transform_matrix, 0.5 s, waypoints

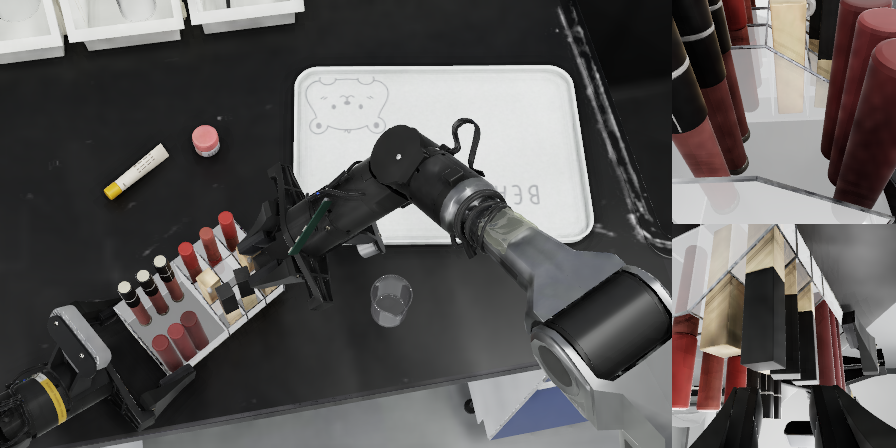R 350 34 119, -8 75 -65, -99 -14 -4, 22. L 312 167 27, 47 -78 -41, -85 -52 1, 93. Camera 0 8 968, 41 -7 -91, -17 -99 0
right matrix: 0.123 -0.990 -0.075 0.350 -0.643 -0.137 0.753 0.034 -0.756 -0.045 -0.653 0.119; gripper: 0.022
left matrix: 0.222 -0.852 0.475 0.312 -0.349 -0.524 -0.777 0.167 0.910 0.007 -0.413 0.027; gripper: 0.093

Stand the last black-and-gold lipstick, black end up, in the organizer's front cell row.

right matrix: -0.044 -0.985 0.164 0.335 -0.638 0.154 0.754 -0.077 -0.769 -0.072 -0.636 0.170; gripper: 0.061
left matrix: 0.212 -0.852 0.479 0.312 -0.343 -0.524 -0.779 0.167 0.915 0.000 -0.404 0.030; gripper: 0.098
